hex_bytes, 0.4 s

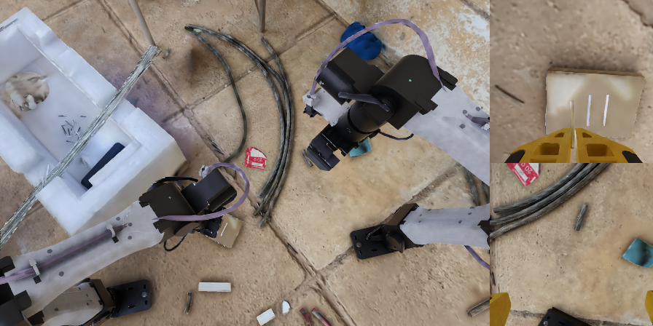R 171 585 255, -11 99 11, 71 0 70, 94. L -108 714 121, 9 99 14, 93 -4 -37, 1. Camera 796, -3 94 34, 100 3 0

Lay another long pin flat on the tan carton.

80080080080080080000E7C38438D28147DC85FFFF
